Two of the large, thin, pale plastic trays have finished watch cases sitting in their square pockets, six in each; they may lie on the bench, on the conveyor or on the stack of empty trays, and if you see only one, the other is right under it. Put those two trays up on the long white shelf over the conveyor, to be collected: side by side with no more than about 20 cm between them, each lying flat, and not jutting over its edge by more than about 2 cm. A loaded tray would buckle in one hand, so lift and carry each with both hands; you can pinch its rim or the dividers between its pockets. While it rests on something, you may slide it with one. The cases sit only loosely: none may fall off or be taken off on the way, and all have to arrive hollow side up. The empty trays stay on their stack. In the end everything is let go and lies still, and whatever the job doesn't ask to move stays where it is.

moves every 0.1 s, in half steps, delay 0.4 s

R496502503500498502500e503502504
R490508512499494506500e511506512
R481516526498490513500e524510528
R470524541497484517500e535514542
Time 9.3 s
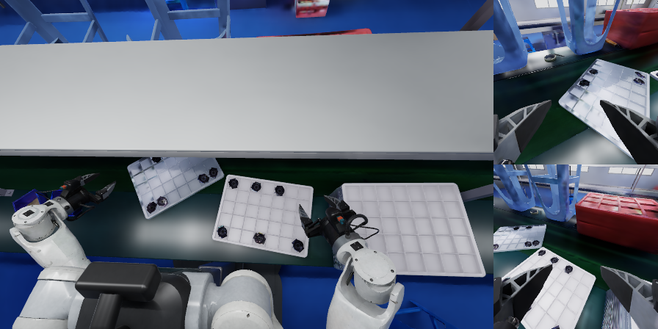C568 R544675285472560575593499536079e532665172 L346705317534558574590503457080e370697213

R459530549494480520500e544514554
R453534552492476520500e550512565
R450538555489472518500e554508575
R450542553485472515500e556500583
R453544548480472510500e556490587
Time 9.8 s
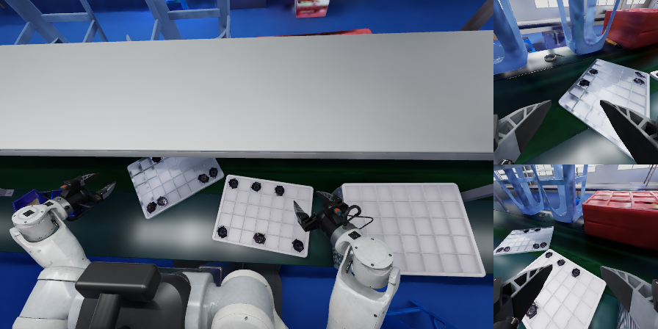C568 R539680290459558570589510544079e536667178 L346705317534558574590503457080e370697213

R461548540477474507500e554482587
R476550531476476501500e550472584
R492550522473480495500e545464579
R511546514472484491500e539456572
R526540507473488487500e533452563
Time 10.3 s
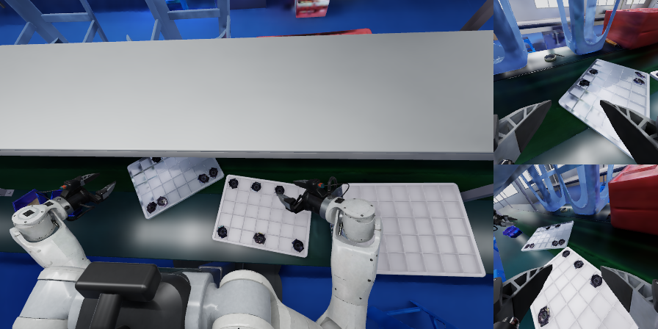C568 R526692301437559550575530559079e548668194 L346705317534558574590503457080e370697213

R539534502476494484500e527452552
R545526501481496486500e520456541
R544518497483498487500e517460531
R540508498487500488500e511468522
R526502499494502493500e506480511
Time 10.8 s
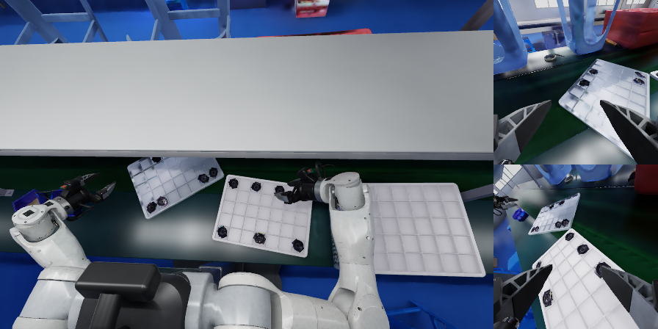C568 R525708303432571520566546559079e559659213 L346705317534558574590503457080e370697213

R513500502e503492504
R504500499
hold
hold
hold
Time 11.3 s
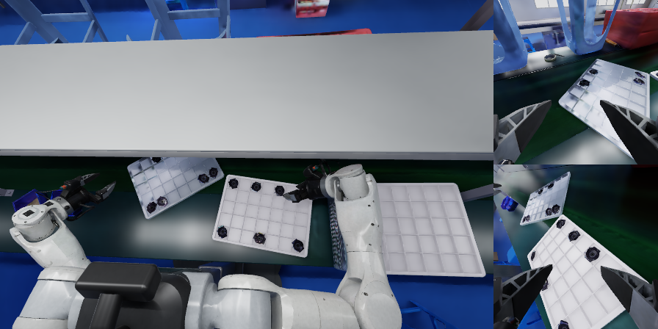C568 R533712302438578511569547555079e562651219 L346705317534558574590503457080e370697213

R500500502e501496504
R498504502500498498500e501494506
R497508505501494496500e502494508
R494506511505492493500e502494510
R493508514506492491500e502490510
R489510515508490490500e504488509
R487514515510488490500e504486511
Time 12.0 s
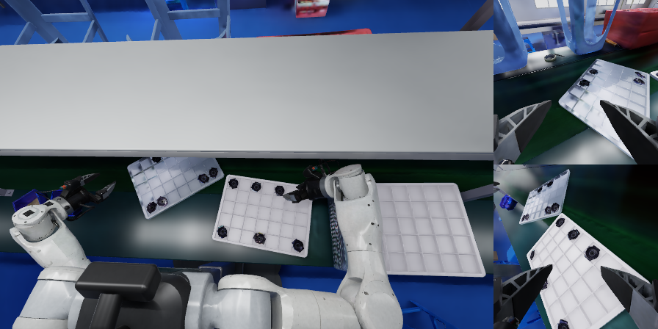C568 R533714302439579510569547555079e562651220 L346705317534558574590503457080e370697213

R487514517510488488500e504484511
R489514517512488487500e505482513
R487512519514488487500e504478511
R489516515513488485500e504476511
R491514516514488487500e504474511
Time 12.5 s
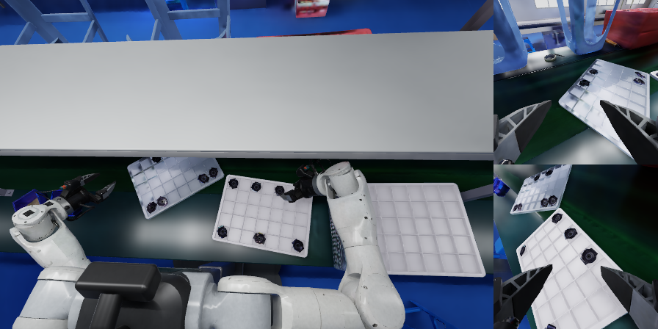C568 R531718305445583510568537563079e563648222 L346705317534558574590503457080e370697213

R495514515514490487500e504472509
R498510519518492486500e503470505
R500506518520492488500e504468501
R504508509518496488500e504468497
R508506509516500491500e503468493
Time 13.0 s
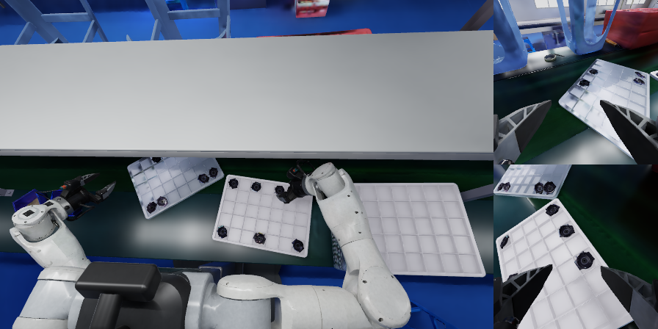C568 R528724307453588513564524573079e564643225 L346705317534558574590503457080e370697213

R508510500515500493500e502470491
R510510498517504493500e501470485
R515510493517508494500e500470482
R518506490516512497500e499474476
R522496498518516498500e498478472
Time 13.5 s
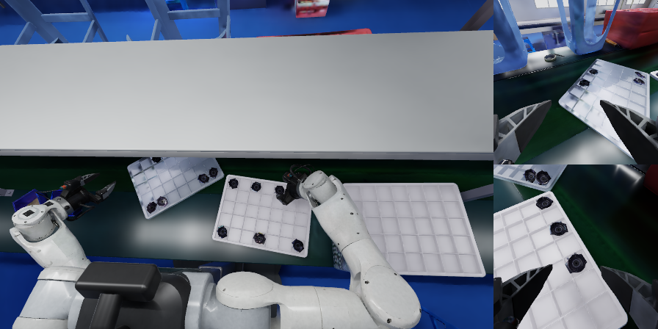C568 R529729310462589526563504578079e564635224 L346705317534558574590503457080e370697213

R519486504522520500500e498482468
R522488498520522500500e497484464
R521488494519524502500e497488464
R523490491517528505500e494490462
R522492485516530507500e494494460
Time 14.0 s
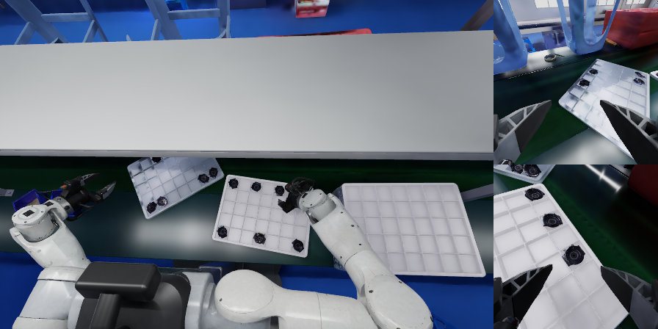C568 R532734306469586541570492571079e564629219 L346705317534558574590503457080e370697213

R521492483516532507500e494498460
R519494482516534507500e492502461
R516496480514534507500e492506461
R514496479512534508500e492508463
R512496479512534510500e491510465
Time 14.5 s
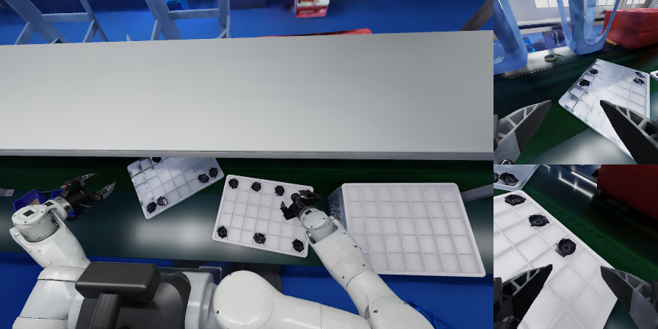C568 R537734301479578559586486550079e563627210 L346705317534558574590503457080e370697213

R507500476510534510500e491514465
R505502476508532509500e490516469
R502500479506530511500e490516471
R500502480506528511500e491514475
R500502480506526509500e492514479
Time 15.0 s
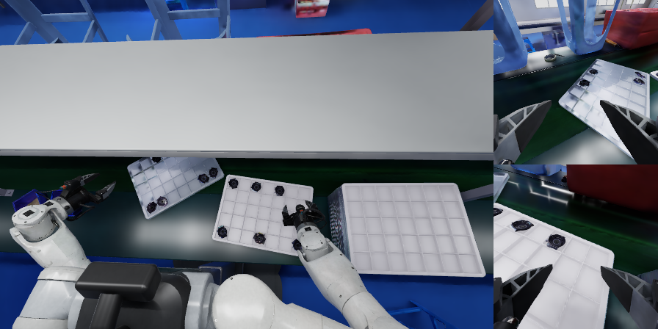C568 R541735294494570571597489520079e561628201 L346705317534558574590503457080e370697213

R496504482502522508500e492514481
R495504485501518506500e493514485
R496502489503514505500e496512489
R496502491501510506500e496508491
R499502496501508504500e497506495
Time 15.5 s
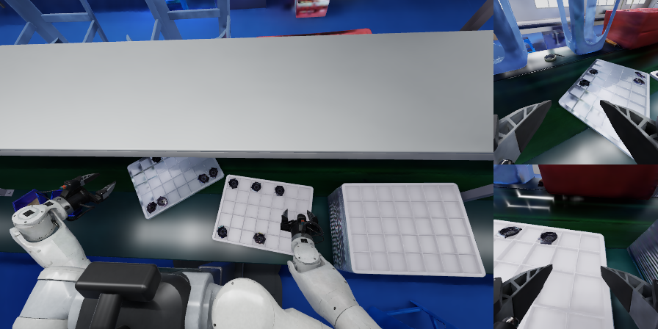C568 R542737287507567574600496494079e559632195 L346705317534558574590503457080e370697213

Re500504498
hold
hold
hold
hold
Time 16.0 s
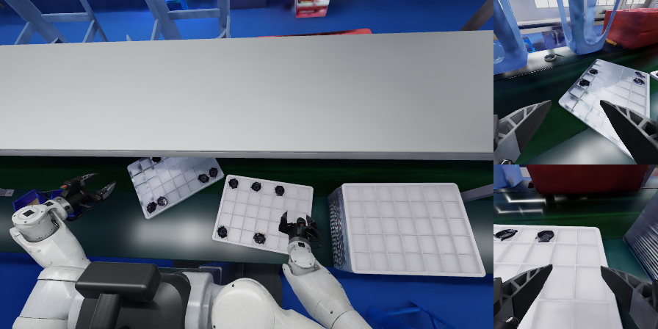C568 R541737284511567573599500485079e558634193 L346705317534558574590503457080e370697213

L507498505500502498500e498500502
L528494517503508495500e494500509
L558484535506518491500e486498521
L585478548505528485500e478496533
L608474552505534483500e472494542
L626470548502540481500e469490547
L639470539500544478500e464486554
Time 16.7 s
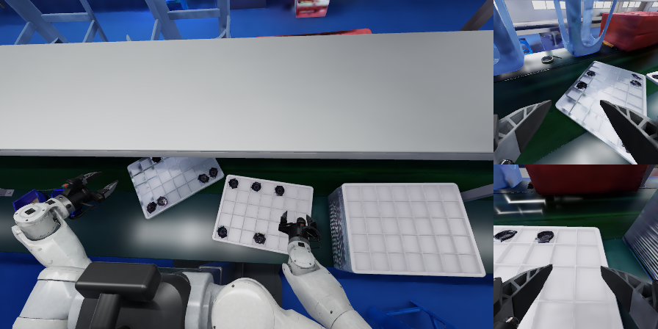C568 R541737284512567573599500484079e558634193 L351704320539556574588501453080e369697214

L642472526496546478500e462482557
L639480511490546480500e461476557
L632486496484546483500e459470559
L617498482479544486500e459466557
L596506472475540489500e460462553
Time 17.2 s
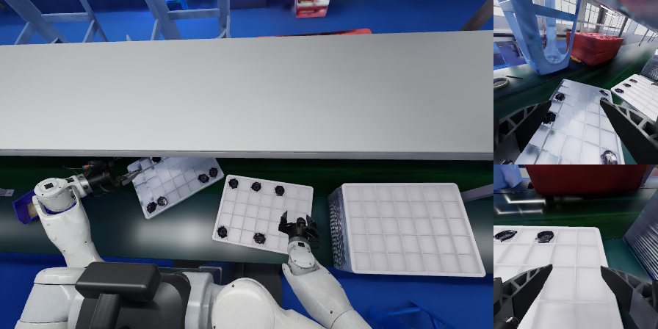C568 R541737284512567573599500484079e558634193 L382696330571544555566487426080e361694225

L575516466472534491500e461458549
L554524465468528494500e462456542
L536530464465522499500e465456538
L516532468465516501500e468456531
L503532473468512502500e471458526
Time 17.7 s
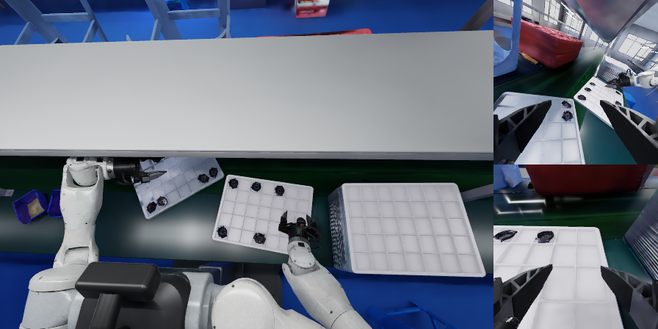C568 R541737284512567573599500484079e558634193 L412694326592536516529464411080e351686239

L491532477470506504500e473462520
L484528483475502505500e478466513
L481524487480500504500e482472510
L484516493486500503500e487480507
L489510496491500504500e493488506
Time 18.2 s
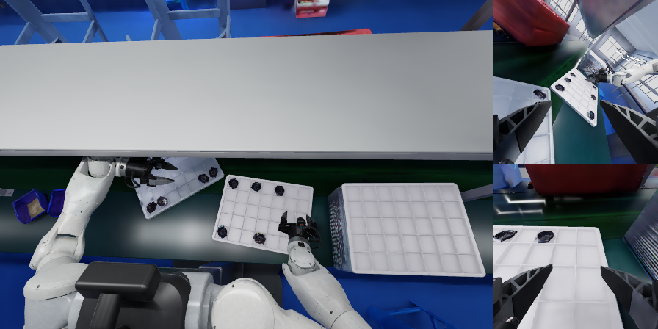C568 R541737284512567573599500484079e558634193 L419701317593534490514438423080e343676247

L496502499e496494503
hold
hold
hold
hold
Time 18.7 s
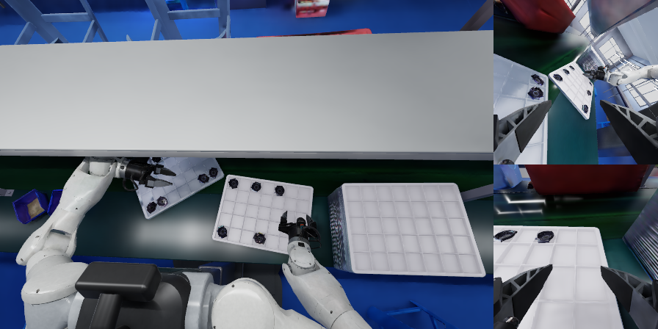C568 R541737284512567573599500484079e558634193 L416705315592535484516428432080e339670250

L504502499e500500500
L514506499504502501500e503502504
L530514498509506502500e506502511
L546516497513510502500e510502520
L562520492515514501500e513502526
L573522489519516502500e517500531
L583526487521518504500e519498535
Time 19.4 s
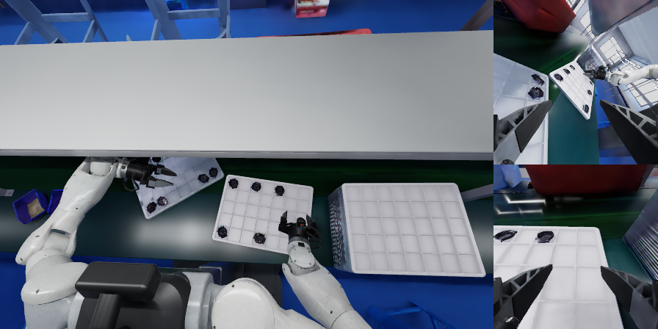C568 R541737284512567573599500484079e558634193 L417706315592536484516429431080e339670250

L591524484523520503500e522496540
L598522478527520501500e523492544
L601522473528520498500e524488546
L599522466527522501500e526484550
L598520460527520501500e529480551
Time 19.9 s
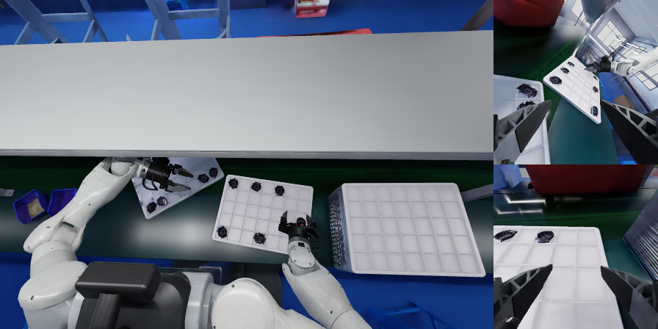C568 R541737284512567573599500484079e558634193 L434713313588542480509442419080e343670258

L593520457528520498500e528474549
L582522451526520497500e530470549
L571522447524518497500e530466547
L556526446522514500500e528462545
L543526449518512500500e529458543
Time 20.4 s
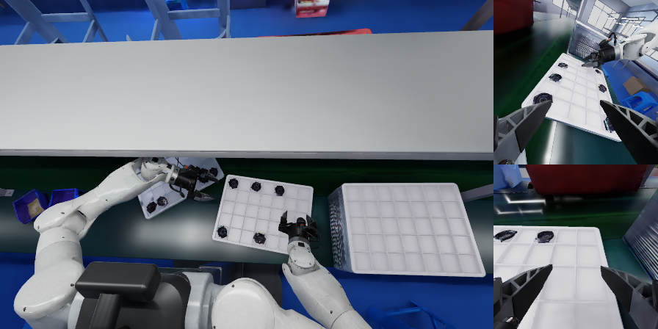C568 R541737284512567573599500484079e558634193 L460719306585547477494465407080e350666269

L527528452516512501500e529456541
L514530458516510501500e528454537
L501532463515506501500e525454532
L488532472511504504500e522454528
L480530480509502504500e521456524
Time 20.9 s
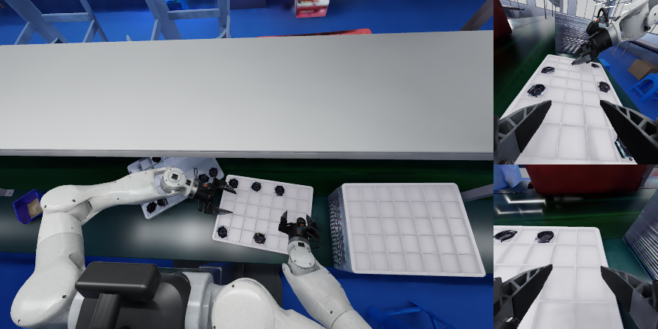C568 R541737284512567573599500484079e558634193 L475725294583550477482485403080e357657281

L473526489509500504500e518458519
L470524492509498506500e515462515
L471520498507498505500e515466513
L475514499505498503500e512472510
L480510502e507480507
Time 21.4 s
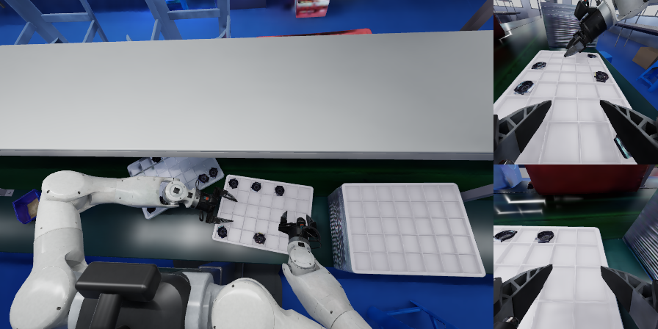C568 R541737284512567573599500484079e558634193 L474733288582554481480495402080e363646288

L489504498e505488503
Le502494502
hold
hold
hold
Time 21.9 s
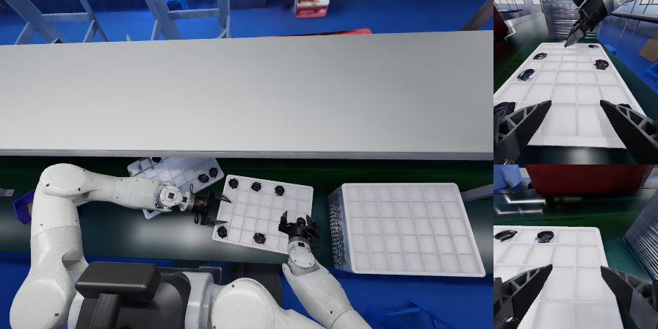C568 R541737284512567573599500484079e558634193 L468737288581557485482499402080e365639290

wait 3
R500504498500500498460 L500504500502500502460
R498510498500500498460 L500508500502500502460
R496510501500498500466 L500510498500500500466
R497508505500498500485 L500512498500500500485
R496508503500498500495 L499512496500500502495
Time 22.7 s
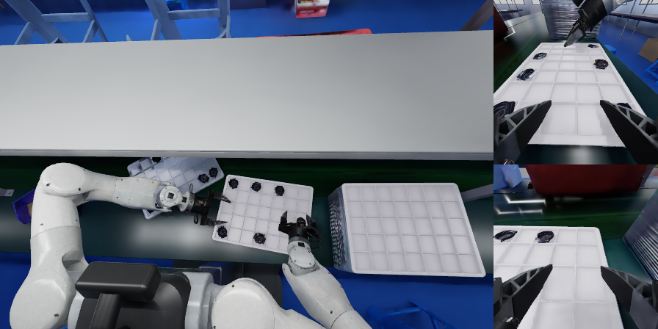C568 R541738284512567573599500483072e558634193 L468737288581557485482500402073e366639291

R496508503 L499510496
R498508502 L499508496
R498508502 L499510496
R498506502 L500508498
R498506502 L500508498
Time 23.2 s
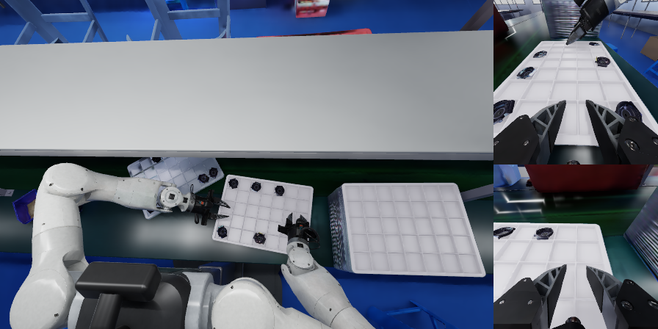C568 R541740283512567573599500483032e559635195 L468739288581558486483501402033e367639291

R500504502 L499506496
R498504502 L499506496
R498506502 L499506496
R498506502 L499508496
R498506502 L499508496
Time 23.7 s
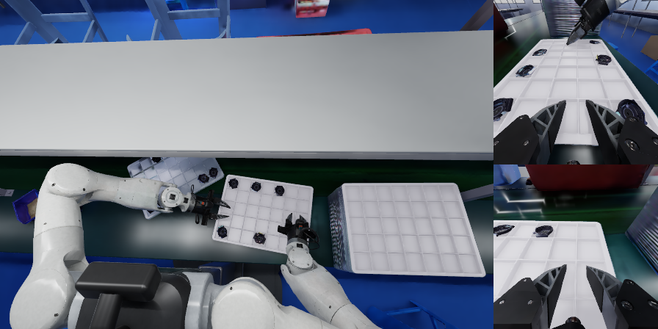C568 R541741283512567573599500483032e560635197 L468740288580558486483501402033e367640291

R498506500 L499508496
R498506502 L499508496
R498506502 L500508498
R498504502 L500506498
L501504496
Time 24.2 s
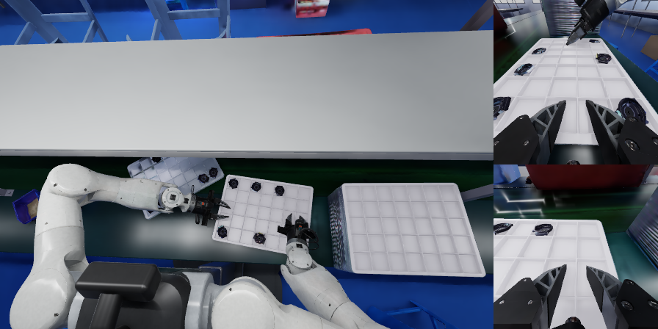C568 R540743283512567573599500483032e560636198 L468741288580558486483501402033e368641291

L501502496
L499502496
hold
hold
hold
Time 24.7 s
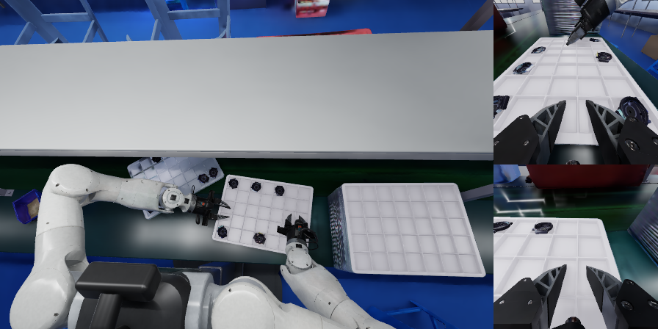C568 R540744283512567573599500484032e561636199 L468742288580558486483501402033e368642291

R500502500 L500504500
R500504500 L500506500
hold
R500504502 L500504498
R500500500 L500500500
hold
R500498498
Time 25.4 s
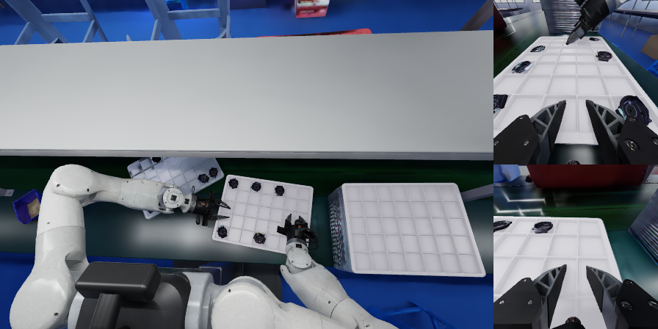C568 R540744283512567573599500484032e561636200 L468743288580558486483501402033e368642291

hold
hold
R500500498500500500468 L500500500500500500468
R500500498500500500468 L500500500500500500468
R500500498500500500483 L500500500500500500482
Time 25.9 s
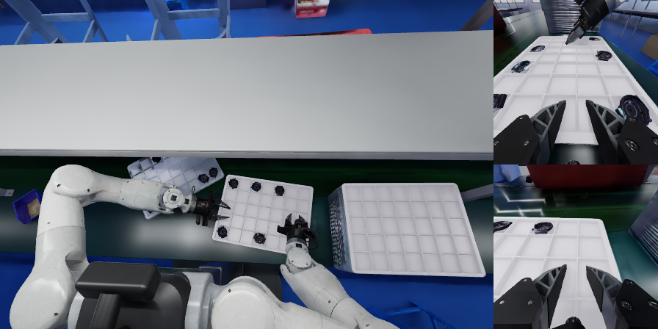C568 R540744283512567573599500484032e561636200 L468743288580558486483501402033e368643291

L500498500
hold
hold
hold
hold
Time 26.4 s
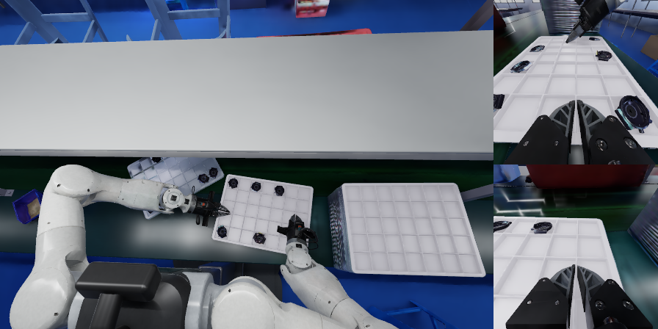C568 R540744283512567573599500484003e561636200 L468743288580558486483501402003e368643291

R500492500 L500492502
R500484500 L500484500
R500468500 L500468502
R502456500 L502456502
R509438502500500502497 L510436500500498500498
R514426507500498502497 L516424499500496500498
R520420510502496502497 L520416500502494498498
R520420510502496500497 L520416500502494498498
R523420512500496500497 L522416500502494500498
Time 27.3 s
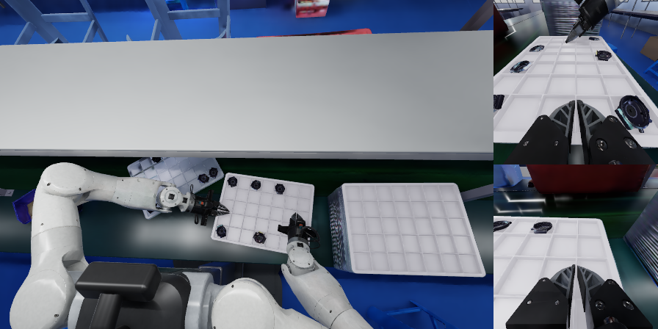C568 R541736284512567573599499485003e558633192 L468736287580558486483500401003e366637291

R523420514500496500497 L525416501502494500498
R523420514502496500497 L523416502502494498498
R521420514502494500497 L523416502502494498498
R525422513500494500497 L525416501502494500498
R527422513 L527416501502494500498
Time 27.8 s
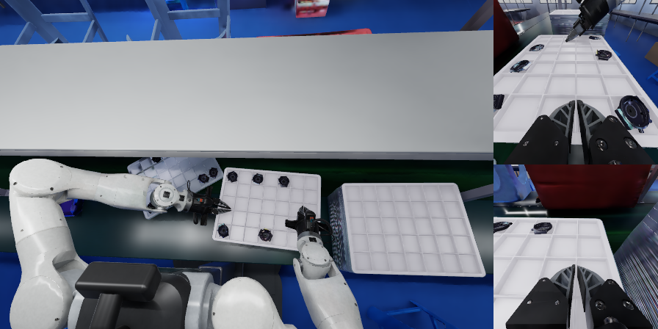C568 R545718287508567574599500490003e550626179 L472718287581558491489500401003e362626289

R534424505502496500497 L536420495
R540428498 L543424489504496497498
R551436488500498502497 L551432479
R557442480 L556438474
R545462481 L545458481
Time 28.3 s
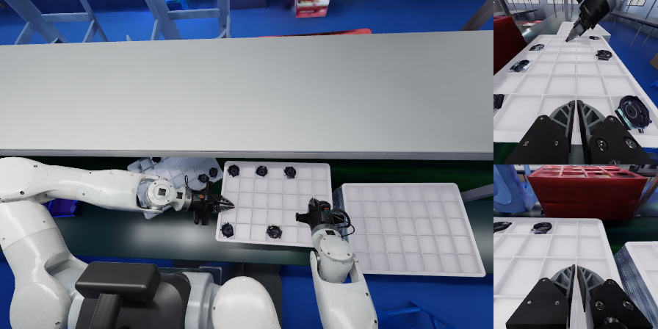C568 R551696291503567574600500496003e543621172 L479696287581559495495499400003e361615287

R532480485 L532474485
R526486487 L524484487
R524484489 L524482489
R524484489 L524484489
R522486489 L522484489
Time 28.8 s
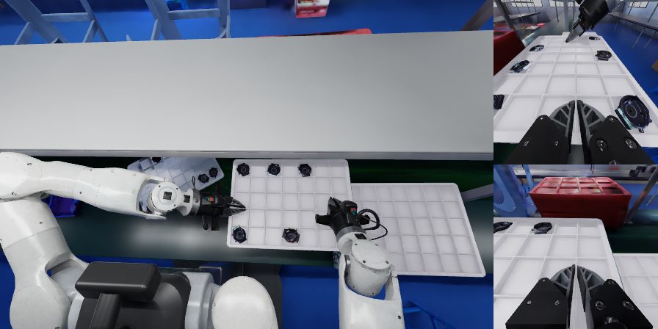C568 R562683288501567574600500498003e539619168 L489682282581558497497500400003e367609288

R522488489 L522484487
R524486489 L524484487
R526484487 L526484487
R526486487 L524484487
R524486487 L524484489
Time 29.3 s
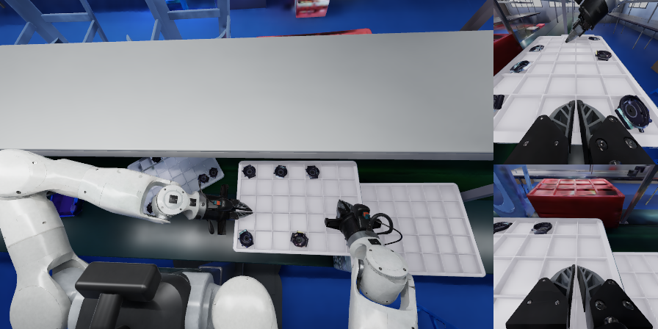C568 R568679285501567574600501498003e537617167 L495679279581558497497500400003e372608289

R522486489 L522484489
R524486489 L522484489
R524484489 L524484489
R526484489 L524484489500498500498
R524484489 L524484489
